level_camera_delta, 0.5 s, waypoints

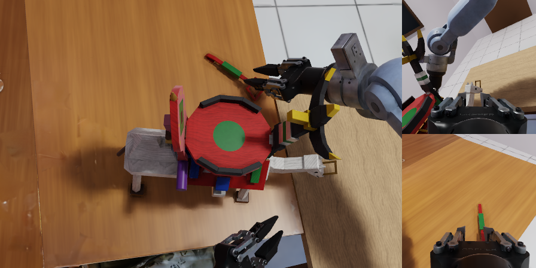R 218 791 423, -59 71 39, 62 7 78, 33. L 210 671 107, 69 31 65, 42 56 -71, 26. Camera 872, 13 93 35, 99 -14 0

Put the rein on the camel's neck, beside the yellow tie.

R500527523502497487499 L501509495499499499501
